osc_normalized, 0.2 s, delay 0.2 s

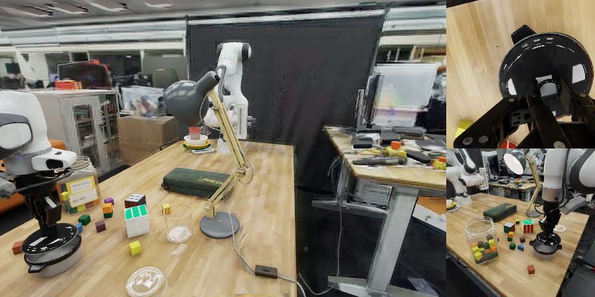R 347 151 118, -1 0 -100, 1 100 0, 28. Camera 144 -467 493, 84 46 -30, 48 -88 2

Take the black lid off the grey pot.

[-0.014, -0.160, 0.021, -0.003, -0.003, -0.035, 0.99]
